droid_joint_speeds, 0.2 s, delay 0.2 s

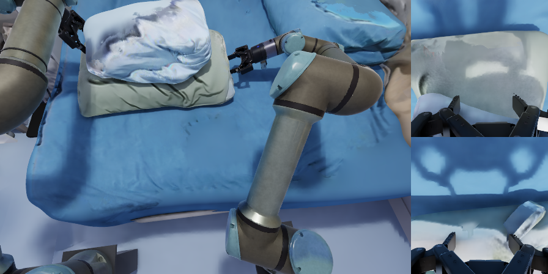R joints 66 -36 60 -81 -36 -127, 782 -266 78, 3 87 -49, -100 5 2, 86. L joints 90 -35 34 -88 -114 94, 832 332 170, -2 -41 -91, 100 -4 -1, 87. Camera 84 -18 759, 43 -12 -89, -12 -99 7

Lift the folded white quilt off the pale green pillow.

[0.00, 0.00, 0.00, 0.00, 0.00, 0.00, 0.01, -0.05, -0.03, 0.07, -0.06, 0.00, -0.05, 0.01]
